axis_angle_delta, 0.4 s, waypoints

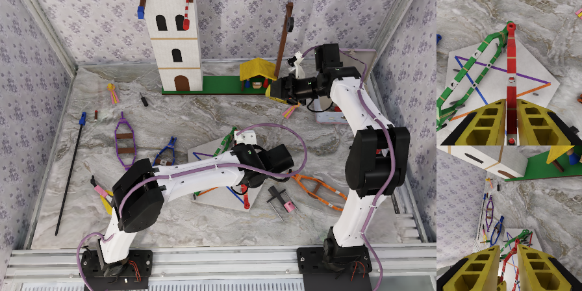R 435 -147 200, 25 81 -53, 23 -58 -78, 18. L 257 -57 113, 59 7 -81, 8 -100 -2, 10. Camera -152 2 953, 49 1 -87, -1 -100 -2

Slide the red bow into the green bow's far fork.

right position: 0.0 0.0 0.1; rotation: -0.12 0.48 -0.87 0.4; gripper: 1.8
left position: 0.0 0.1 -0.4; rotation: -0.21 -0.47 0.86 1.6; gripper: 0.0
